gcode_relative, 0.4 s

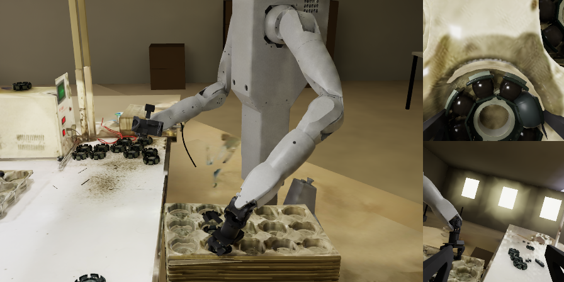R 540 -56 281, 6 91 41, 95 -18 27, 89. L 469 521 -13, 18 -35 -92, -89 -45 0, 81. Base. Head 0 63. Camera 1012 1686 858, -38 -86 -34, -92 40 0

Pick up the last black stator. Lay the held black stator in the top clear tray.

T1 G91 G1 X0.0 Y0.0 Z0.0 A0.0 B0.0 C0.0 S90.0
T2 G91 G1 X3.0 Y3.5 Z0.0 A0.0 B-0.3 C0.2 S66.1
